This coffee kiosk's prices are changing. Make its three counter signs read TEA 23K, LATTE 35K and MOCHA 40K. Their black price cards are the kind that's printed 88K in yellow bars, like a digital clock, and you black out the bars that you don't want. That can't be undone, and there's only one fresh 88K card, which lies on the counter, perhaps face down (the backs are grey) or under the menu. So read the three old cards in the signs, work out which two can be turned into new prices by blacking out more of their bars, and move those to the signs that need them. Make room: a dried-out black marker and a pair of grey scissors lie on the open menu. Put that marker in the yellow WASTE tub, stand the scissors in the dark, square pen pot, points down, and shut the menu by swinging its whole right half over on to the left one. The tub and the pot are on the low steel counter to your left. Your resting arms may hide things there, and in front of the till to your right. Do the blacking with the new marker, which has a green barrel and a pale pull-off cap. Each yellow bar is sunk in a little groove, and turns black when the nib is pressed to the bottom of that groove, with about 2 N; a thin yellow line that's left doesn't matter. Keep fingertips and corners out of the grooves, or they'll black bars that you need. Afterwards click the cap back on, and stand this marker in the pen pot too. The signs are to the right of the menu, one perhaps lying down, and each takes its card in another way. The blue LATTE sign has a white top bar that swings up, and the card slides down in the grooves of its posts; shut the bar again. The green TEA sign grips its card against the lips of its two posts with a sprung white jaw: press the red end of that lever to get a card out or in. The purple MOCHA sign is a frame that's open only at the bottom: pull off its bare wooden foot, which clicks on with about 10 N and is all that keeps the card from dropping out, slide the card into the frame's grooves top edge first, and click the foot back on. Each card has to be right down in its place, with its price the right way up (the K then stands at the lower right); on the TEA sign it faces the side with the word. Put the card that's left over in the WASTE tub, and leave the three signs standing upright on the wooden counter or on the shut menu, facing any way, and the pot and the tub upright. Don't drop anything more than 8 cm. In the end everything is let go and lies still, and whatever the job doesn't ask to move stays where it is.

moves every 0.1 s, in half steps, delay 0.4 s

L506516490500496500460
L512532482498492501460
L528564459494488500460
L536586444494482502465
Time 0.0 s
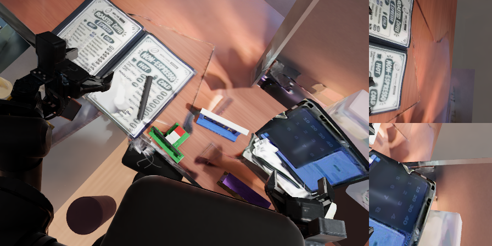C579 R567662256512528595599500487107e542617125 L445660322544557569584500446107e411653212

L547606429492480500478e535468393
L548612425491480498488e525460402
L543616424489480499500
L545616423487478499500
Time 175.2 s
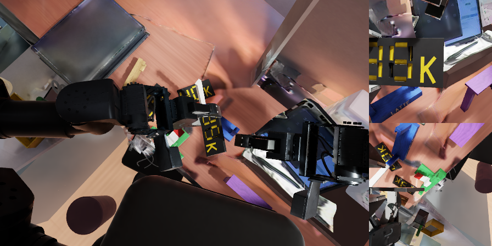C579 R533653270436574521424435494038e623596202 L518666286575566509435575487062e391625267

L502496506
L502496506
L502496506
L501496504
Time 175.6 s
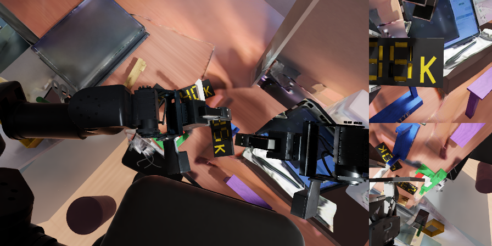C579 R533652270436574521424435494038e623596202 L522665285576564510436577495062e396629267

L501498502
L502498501
hold
hold
hold
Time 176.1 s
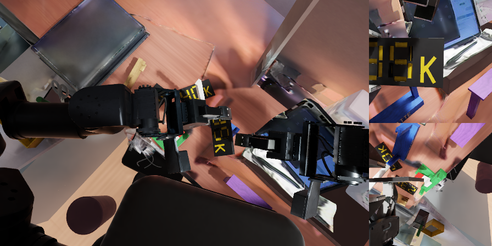C579 R533653270436574521424435494038e623596202 L523665286576564511436577495062e396629268

R490512503
R483524505500498500500
R475536507500496500500
R469542509
R469538507
R472532504
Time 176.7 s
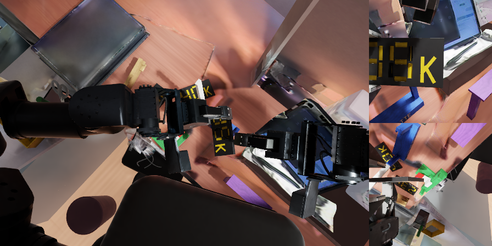C579 R532654271436574521424436493038e623597203 L523665286576564511436577495062e396630268

R484518502500500500462
R494506500500500500462
R498500501500500500474
R500502500500500500493
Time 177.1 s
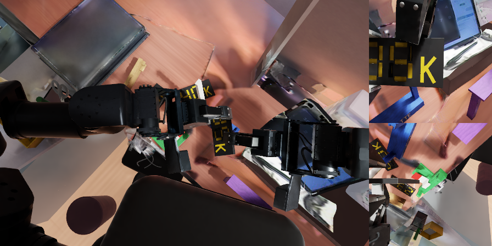C579 R527661273436574521424436492038e621601208 L523665286576564511436577495062e396630268

R502502499500500500494
R502502499500500500494
hold
hold
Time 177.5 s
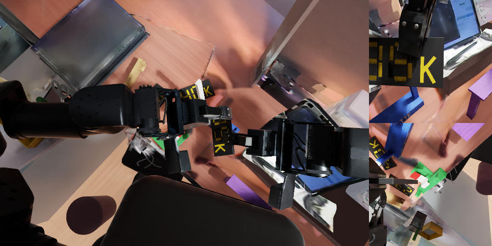C579 R525662273435574520424436492007e620603209 L523665286576564511436577495062e396630268

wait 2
L500500500500500500516
L500500500500500500516
L500500500500500500515
R498498501 L499500498500500500506
R496496501
R498498501
R496496501
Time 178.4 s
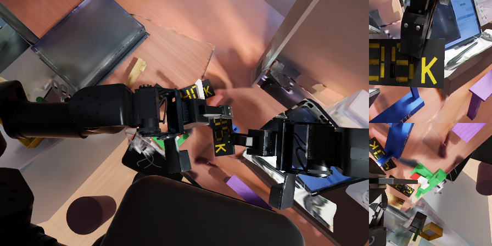C579 R526663273436574520424436492007e620603209 L523665286576564511436577495074e396630268

hold
L482486497
L465472495
L462468496
L464470498
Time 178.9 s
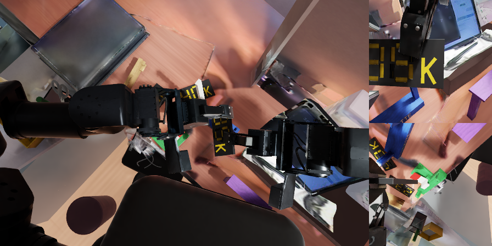C579 R526663273436574520424436492007e620603209 L523665286576564511436577495077e395629268

L479484498
L494494500
hold
hold
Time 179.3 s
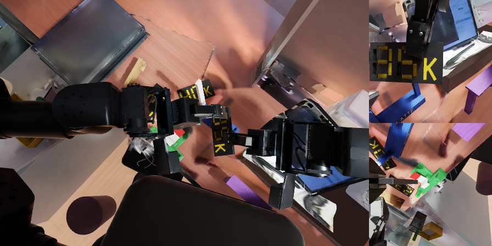C579 R525663273436574520424436492007e620603209 L517660285576564511436577495077e391625267

hold
R502506506504492493494 L487510506489494499500
R503510512508482485494 L474520511481490497500
R507518525513468473494 L449540525468482498500
R509524533517456464494 L433552529456476498500
R505524542520452461494 L436550530461476500500
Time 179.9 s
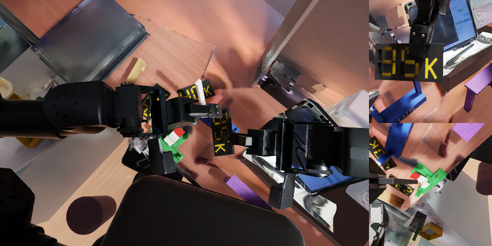C579 R525663273436574520423436491007e620603210 L515659285576564510436577494077e388621266

R506524544522450461494 L447542527469480500500
R505524542522450461494 L454554544466480497500
R505524540520450461494 L452576567460476499500
R504524536518454462494e445494571 L470582585466480499500
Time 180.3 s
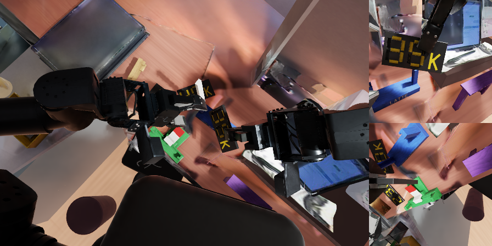C579 R527667277448585513418455465007e616603222 L506666288577563504441574466077e382616263

R503522534517456464494e449492562 L491574588475486499500
R500528521511472480494 L502552568485490498500
R498534507504488493494 L502532545492492500500
R501526498 L501516518
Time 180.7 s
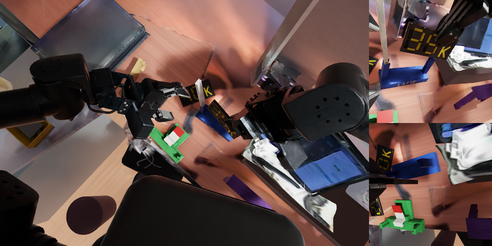C579 R530673285470595512428486432007e607600239 L497677298578562498449562441077e382616262

R498512494 L500504508e505512496
Le503508495
hold
hold
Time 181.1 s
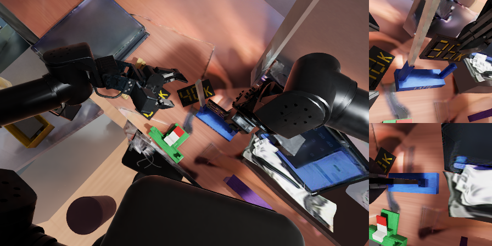C579 R530678289480597515439500420007e600601246 L497687309579562497453556431077e388624264

hold
hold
hold
hold
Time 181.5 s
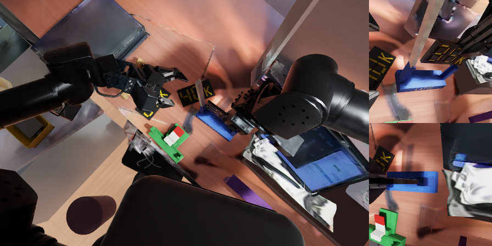C579 R530679289480597515440500420007e600601246 L497687310579562497454556431077e389625264

hold
R496510507
R491518513500502500494
R491514507
R496506501
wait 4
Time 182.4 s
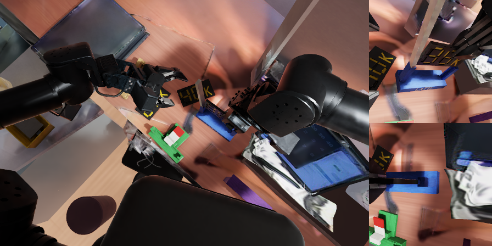C579 R529681290480597515439499421007e599603247 L497687310579562497454556431077e389625264

R500502500498500499494
R500506500
R499506498
R502508499e501488502
R500510500e501488504
R504508499
hold
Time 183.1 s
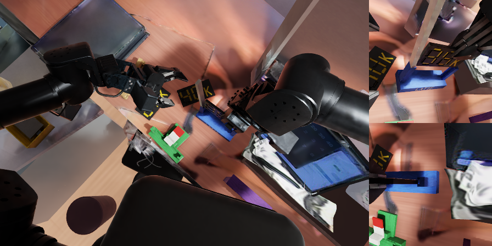C579 R528682290481597514439499421007e598603247 L497687310579562497454556431077e389625264

hold
hold
R500510500
R500522500
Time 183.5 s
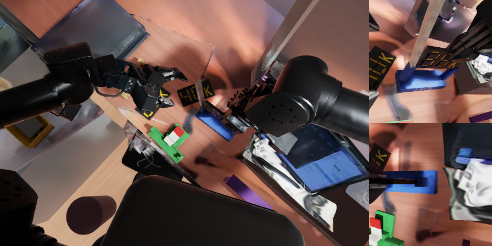C579 R528684290481597514439499421007e598602247 L497687310579562497454556431077e389625264

R499540498
R499552496
R498552494
R496546495
R497536497
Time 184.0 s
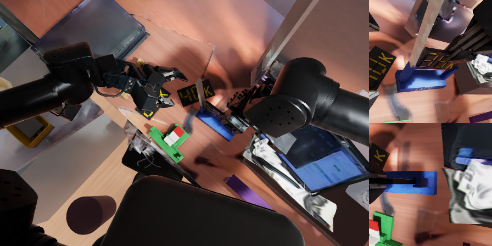C579 R529686290481597514439500421007e598603247 L497687310579562497454556431077e389625264

R497528497
R499514496
R499506496
R499502496
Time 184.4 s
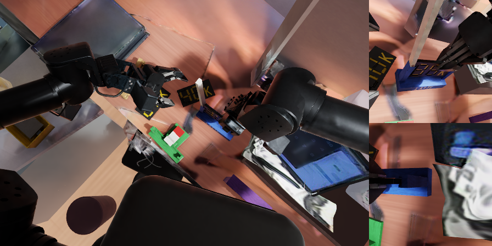C579 R529696290481597514439500421007e596607247 L497687310579562497454556431077e389625264

R499502496
R499502496
R499502496
R499502496
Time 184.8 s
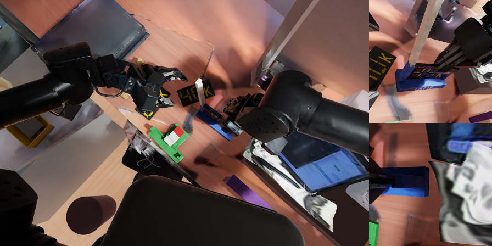C579 R528698290481597514439500421007e596608247 L497687310579562497454556431077e389625264

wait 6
R499502498500500500518
R499502498500500500518
R499502498500500500515
hold
hold
hold
hold
hold
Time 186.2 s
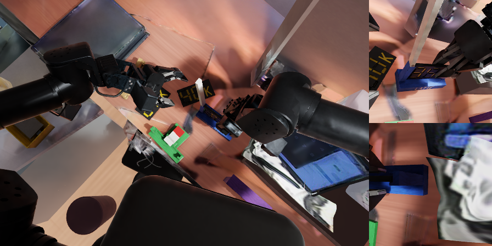C579 R528698290481597514439499421023e596608247 L497687310579562497454556431077e389625264

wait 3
R502476499 L502496499493504496460
R504452499 L506490498483506492460
R513428473 L509480504469510486466
R520416447 L512470505459514478484
R528414415 L513470511454514475494
R532416400 L515470508452516476500
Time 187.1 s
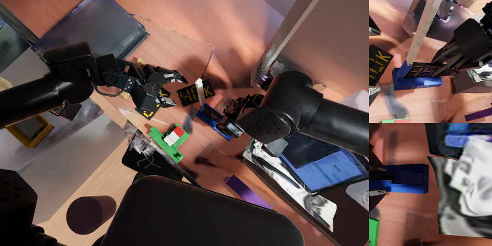C579 R528696289481597513439499421024e597607246 L497687309580560493453553430059e390626265

R536420390 L516470506450516477500
R534420391 L517470508450516477500
R532426398 L516470506450516477500
R530430407 L516468506452516476500
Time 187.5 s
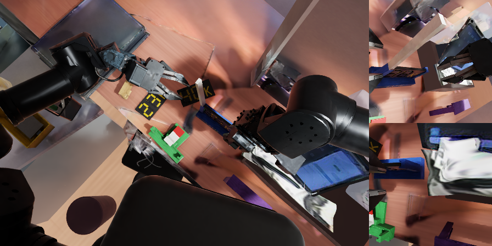C579 R532679276481597513438499421024e606601239 L499680308585541467452537420034e400631269

R521450434 L516472506455514479500
R514466461 L516474506460512482500
R507484481 L510480506472508487500
R503494497 L508486506483504492500
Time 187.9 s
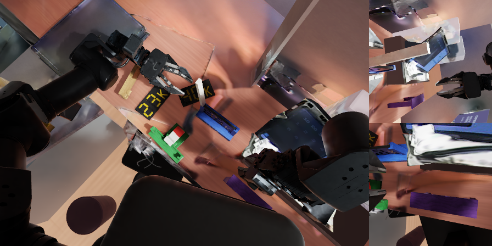C579 R538664253481597513439498421024e616593226 L501673308584509446445515418034e415638273

L504494505493502496500
L502496501
L501498502
hold
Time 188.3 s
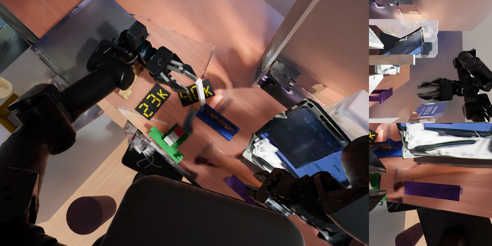C579 R540658245481597514439499421024e620589218 L504669309579485440440501420034e426641274

hold
hold
L514496490501500502500
L530492479
